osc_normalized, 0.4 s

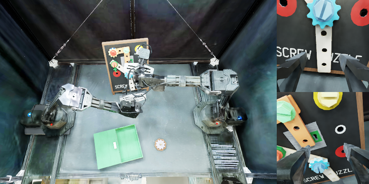R 242 -15 245, 83 12 -55, -5 -96 -27, 55. L 182 16 97, 90 12 -42, 18 -98 10, 54. Camera -286 -20 962, 44 -1 -90, -1 -100 0

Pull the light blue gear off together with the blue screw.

[-0.152, 0.103, -0.206, 0.014, 0.149, 0.034, -1.00, -0.001, 0.000, -0.001, 0.000, 0.000, 0.000, -0.82]
